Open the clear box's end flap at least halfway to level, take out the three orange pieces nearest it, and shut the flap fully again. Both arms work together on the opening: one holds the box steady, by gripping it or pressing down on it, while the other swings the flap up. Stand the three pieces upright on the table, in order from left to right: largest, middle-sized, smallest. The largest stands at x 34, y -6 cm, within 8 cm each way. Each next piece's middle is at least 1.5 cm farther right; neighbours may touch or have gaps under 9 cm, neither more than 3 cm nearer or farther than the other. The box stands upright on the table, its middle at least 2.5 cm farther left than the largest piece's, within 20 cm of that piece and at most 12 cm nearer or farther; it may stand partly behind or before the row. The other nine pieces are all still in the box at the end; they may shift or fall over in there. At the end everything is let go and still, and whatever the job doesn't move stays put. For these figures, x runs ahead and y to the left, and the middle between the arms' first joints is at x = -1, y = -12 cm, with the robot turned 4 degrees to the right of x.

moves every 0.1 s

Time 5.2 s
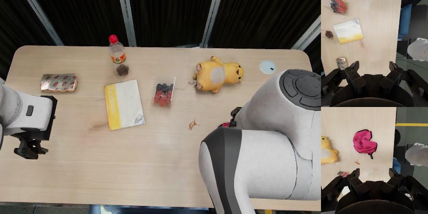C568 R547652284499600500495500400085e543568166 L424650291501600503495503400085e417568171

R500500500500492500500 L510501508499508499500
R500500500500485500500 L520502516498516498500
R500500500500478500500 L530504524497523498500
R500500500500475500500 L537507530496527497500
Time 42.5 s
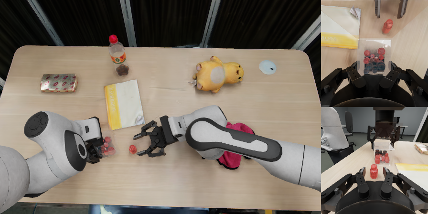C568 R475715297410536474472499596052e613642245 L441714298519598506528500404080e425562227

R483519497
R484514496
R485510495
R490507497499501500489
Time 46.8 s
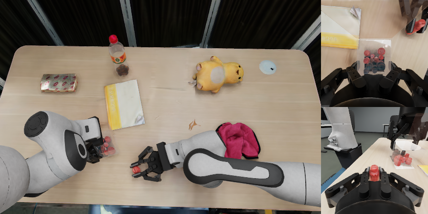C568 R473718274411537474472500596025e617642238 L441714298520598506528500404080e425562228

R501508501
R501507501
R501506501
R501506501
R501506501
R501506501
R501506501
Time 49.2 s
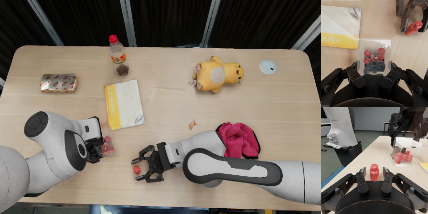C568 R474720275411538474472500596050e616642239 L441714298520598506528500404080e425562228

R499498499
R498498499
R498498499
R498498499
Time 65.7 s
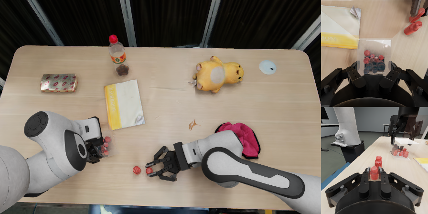C568 R488719275411537474472500596023e623641224 L441714298520598506528500404080e425562228

hold
hold
hold
R502501499
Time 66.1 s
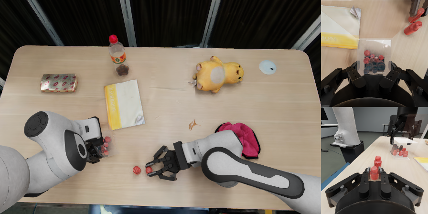C568 R488719275411537474473500596023e623642224 L441714298520598506528500404080e425562228

R502501499
R502501499
R502501499
R502501499
R501501499
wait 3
R501501499500499500526
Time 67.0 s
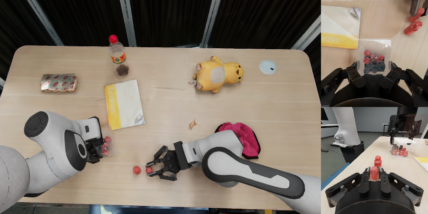C568 R488719275411537474472501596023e623642224 L441714298520598506528500404080e425562228

R501501499500499500526
R501501499500499500526
R499499500501500500517
R497496500501500500508
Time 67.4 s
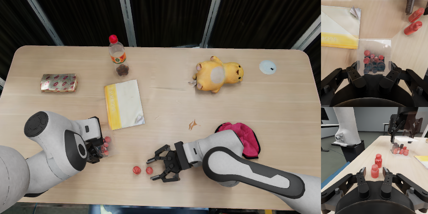C568 R489720275411537473472501596049e623642224 L441714298520598506528500404080e425562228

R497496500
R497496500
R497496500
R497496500
R497497500
R498498500
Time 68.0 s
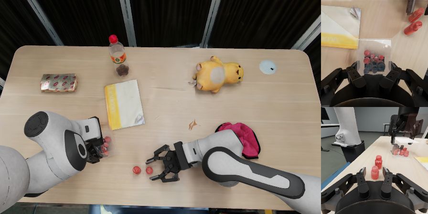C568 R488719275411537473471500596049e623642224 L441714298520598506528500404080e425562228

hold
R507497502
R515494503
R525490505
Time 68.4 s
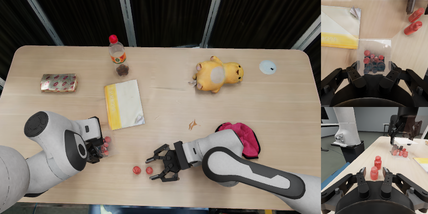C568 R488718276411537474472499596049e623641223 L441714298520598506528500404080e425562228

R533487506
R530486515498499501484e506497478
R523486525497499501484e502503491
R511490536496499503488
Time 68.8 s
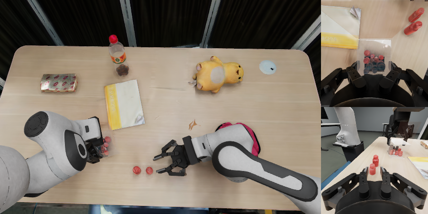C568 R496714280411538475473499596035e624640219 L441714298520598506528500404080e425562228

R500492545494499505500
R495495538494499505500
R489497541493499506500
R486498543492499506500e486522538
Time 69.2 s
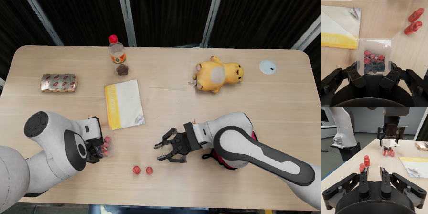C568 R495713291410535474473500596033e622643225 L441714298520598506528500404080e425562228

R488498540492499506500e486518536
R488498543492499506500
R487498545492499506500
R488498544493499507500
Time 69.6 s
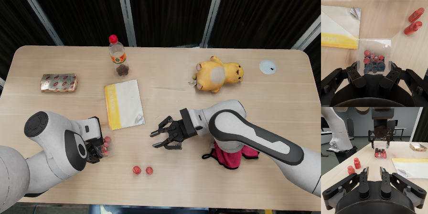C568 R491712303409530473473504596033e618646236 L441714298520598506528500404080e425562228

R483498544493499507500e477517538
R477499543493500507500e473516540
R475499541493499507500
R467501528495499506500
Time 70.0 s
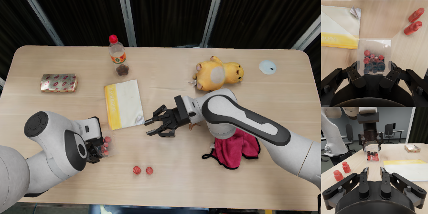C568 R485712314407525472473508596033e612649246 L441714298520598506528500404080e425562228

R461501516497499505500
R460502507498499504500e477508527
R457502503498500504500e476506526
R455504502498501503500
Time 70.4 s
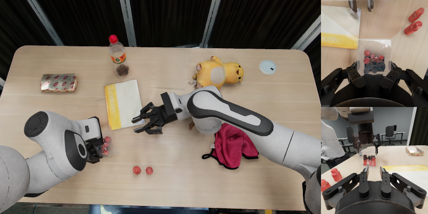C568 R472711316407522470471509595033e605650255 L441714298520598506528500404080e425562228

R468505503
R471507502
R473507503
R473507501e483504515
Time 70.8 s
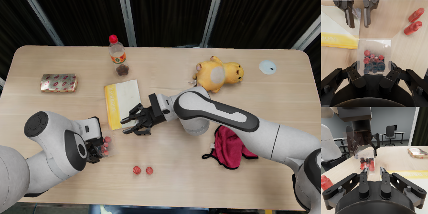C568 R462712315407522470471509595033e600651260 L441714298520598506528500404080e425562228

R472507499e482504515
R473508498
R476508498
R479508498
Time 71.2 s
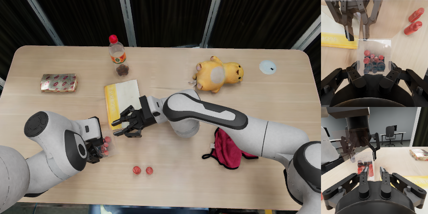C568 R453712313407522470471509595033e595651264 L441714298520598506528500404080e425562228

R482507499
R488507501
R489507501
R490506502e491503506
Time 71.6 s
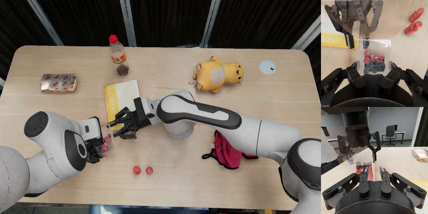C568 R449713312407522470471509595033e593652266 L441714298520598506528500404080e425562228

R490506502e491503506
R491506503
R492507503
R492507504
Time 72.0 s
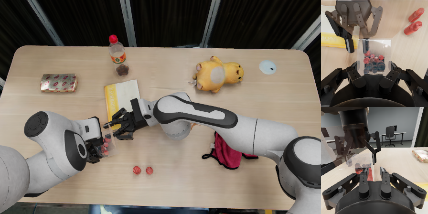C568 R446713311407521470471509595033e591652267 L441714298520598506528500404080e425562228

R492507504
R493507504
R496506505
R498506505
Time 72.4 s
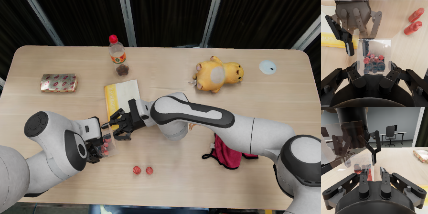C568 R444713310407522470471509595033e590652268 L441714298520598506528500404080e425562228

R499506506
R500506506
R500506506
R499505504
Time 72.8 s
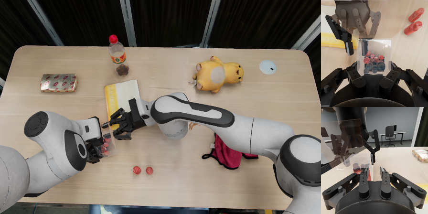C568 R444714311407521471472509596033e589652268 L441714298520598506528500404080e425562228

R499503503
hold
hold
hold
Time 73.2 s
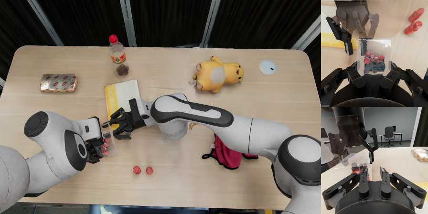C568 R444715312406520471473509596033e589653268 L441714298520598506528500404080e425562228

hold
R501498499
R501498499
R501498499
R501498499
R501498499
R501498499
R500502500
R500505501
R500508501
R500511501
R500510500
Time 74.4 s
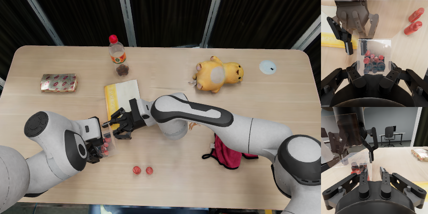C568 R444716312407520471472509596033e589653268 L441714298520598506528500404080e425562227

R500509500
R503507497
R506507494
R512507490
R517507485
R522507481
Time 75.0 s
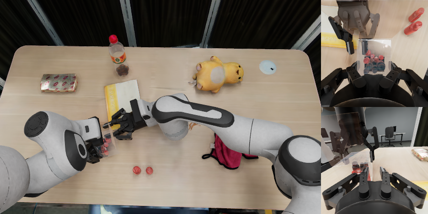C568 R445716311406520471472509596033e590654267 L441714298520598506528500404080e425562227

R526507478
R526507478
R525507478
R521507480
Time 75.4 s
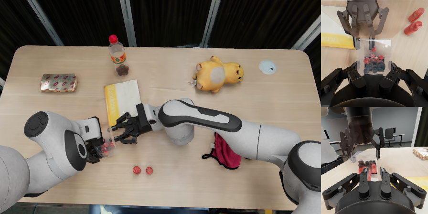C568 R449716308406518471473510596033e594654264 L441714298520598506528500404080e425562227

R518507483501499497500
R507499494502499497500
R497491502502498497500
R497487502502498497500
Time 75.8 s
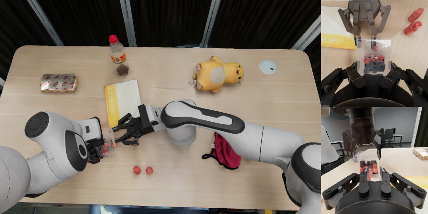C568 R451715307406517472473509596033e596654263 L441714298519598506527500404080e425562227

R497485501501498496500
R499490499500499496500
R501496497499499496500
R502500496498499496500
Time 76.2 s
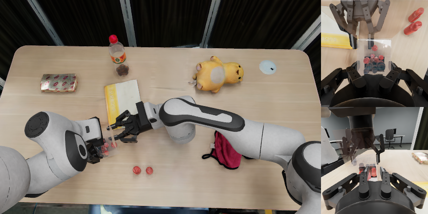C568 R450712308406518471472507596033e595652264 L441714298519598506527500404080e425562227

R503501496498500496500
R506502497498500496500
R509502498498500496500
R518503501498500497500
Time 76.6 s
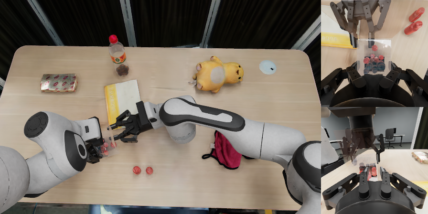C568 R450712309406519471472507596033e596651263 L441714298519598506528500404080e425562227

R525503503498500497500
R530504504
R531505505
R526508499504499496500
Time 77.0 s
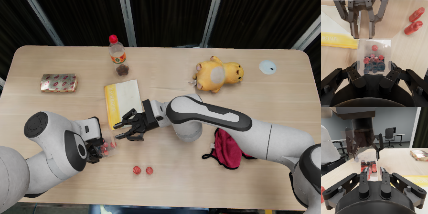C568 R457712310406520472473508596033e598649262 L441714298519598506528500404080e425562227

R520512494509499493500
R513515487511498490500
R509516484511499489500e506483496
R507515484509499488500e505484497
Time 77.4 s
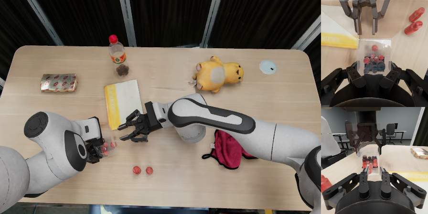C568 R460715309408528472471502596033e600646261 L441714298519598506528500404080e425562227

R506512487506500490500
R505510489504501491500
R505510491503502491500
R505511491503502491500
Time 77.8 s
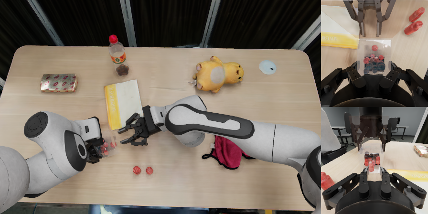C568 R460717306410534472471500596033e600643261 L441714298519598506528500404080e425562227

R504511490503501490500
R503510492502501492500
R502508494502501493500e498490501
R502507497501501494500
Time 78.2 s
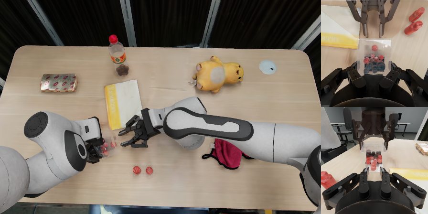C568 R460718304412538473470500596033e600641261 L441714298519598506528500404080e425562227

R502506498501502495500
R502506499501502496500
R502506499501502497500
R501505498
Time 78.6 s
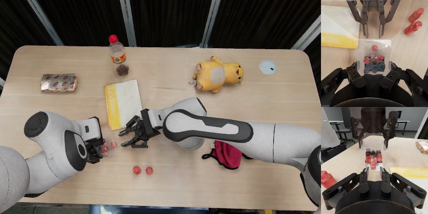C568 R461719304413541474471500596033e600640261 L441714298520598506528500404080e425562227

R501503498
hold
hold
hold
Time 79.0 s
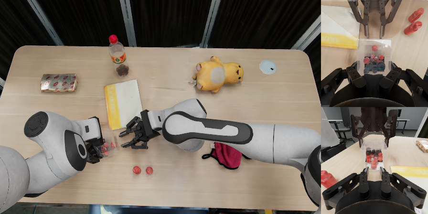C568 R461720303413542475472500596033e600640261 L441714298520598506528500404080e425562227

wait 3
R494500499
R488500497
R483500495
R478500493
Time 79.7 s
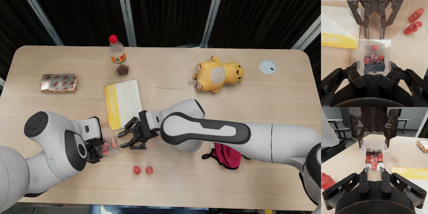C568 R459719303413542475472500596033e598640262 L441714298520598506528500404080e425562227

R478501493
R479501494
R483501496
R487501498
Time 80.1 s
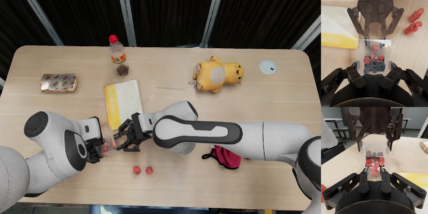C568 R453720301414543474471500596033e595640265 L441714298520598506528500404080e425562227

R491501499
R493501499
R493501498499500501492
R493501498499500501492
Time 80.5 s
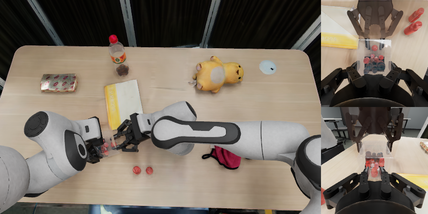C568 R452720300414543474472500596028e594640266 L441714298520598506528500404080e425562227

R493501498499500501495
R494501499
R496501500499501501475
R497500500499500501474
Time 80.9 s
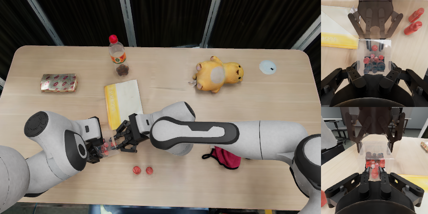C568 R451720300414543474471500596025e594640266 L441714298520598506528500404080e425562227

R497500500499500501474
R497500500499500501480
R497500501499500501480
R497500501499500502480
R498500501
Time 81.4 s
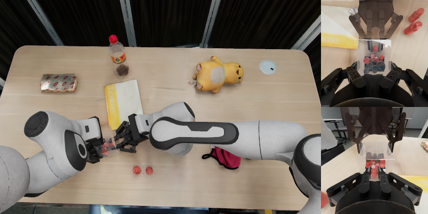C568 R451720299414543474471501596020e593640266 L441714298520598506528500404080e425562227

R499500502
R500500502
R500500502
R505498503
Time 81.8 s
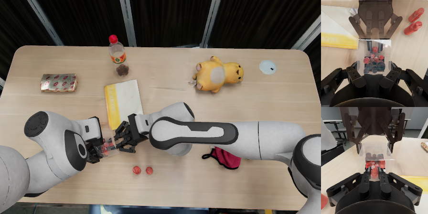C568 R450720300413542474472501596020e594641266 L441714298520598506528500404080e425562228

R510496504
R518494507
R526492509
R535490511
